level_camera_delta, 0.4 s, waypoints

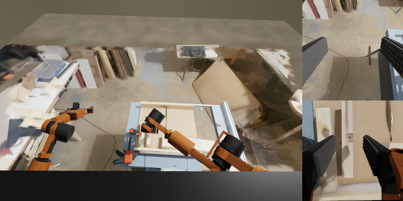R -1 873 428, 5 91 40, 99 0 -13, 40. L -387 709 494, -1 68 73, 100 0 1, 73. Base. Camera 987, 0 79 62, 100 0 0

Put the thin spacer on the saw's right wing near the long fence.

R497521499500501500502 L500500500 B500500500
